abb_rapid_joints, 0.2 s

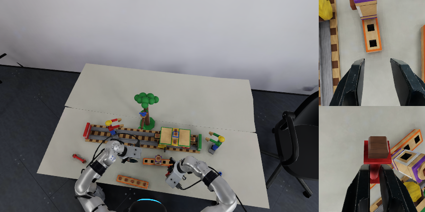R joints -85 -67 79 -5 8 -22 54, 254 -69 74, 0 46 -89, 49 77 40, 9. L joints -69 61 -47 5 -20 23 -73, 300 96 91, 0 -56 -83, -99 10 -6, 31. Camera 49 -21 1073, 49 3 -87, 9 -100 1
T_ROB_R: MoveAbsJ [-85.0,-67.0,78.7,-4.6,8.3,-22.3,53.7], vmax, fine, tool0;
T_ROB_R: g_MoveTo 9.3;
T_ROB_L: MoveAbsJ [-68.5,61.1,-47.1,5.0,-20.1,23.5,-72.8], vmax, fine, tool0;
T_ROB_L: g_MoveTo 30.5;

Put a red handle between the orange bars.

T_ROB_R: MoveAbsJ [-84.1,-66.2,78.0,0.9,14.8,-23.7,54.8], vmax, fine, tool0;
T_ROB_R: g_MoveTo 0.0;
T_ROB_L: MoveAbsJ [-69.4,65.3,-48.8,3.7,-16.2,21.3,-75.7], vmax, fine, tool0;
T_ROB_L: g_MoveTo 29.3;
